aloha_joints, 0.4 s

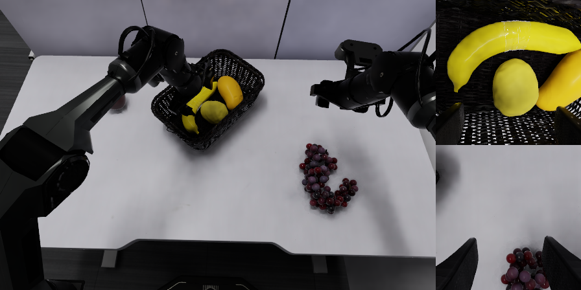R joints 7 98 -77 4 51 6, 414 -259 181, 43 8 -90, -5 -99 -11, 51. L joints -30 125 -113 -3 66 -83, 456 44 120, 22 -21 -95, 82 -49 29, 74. Camera 24 -22 693, 47 2 -88, 4 -100 0
[-0.515, 2.181, -1.968, -0.053, 1.151, -1.456, 0.74, 0.115, 1.713, -1.350, 0.066, 0.890, 0.096, 0.51]

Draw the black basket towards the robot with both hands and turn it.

[-0.438, 1.955, -1.668, -0.064, 1.053, -1.296, 0.75, 0.166, 1.960, -1.686, 0.139, 1.013, 0.070, 0.50]
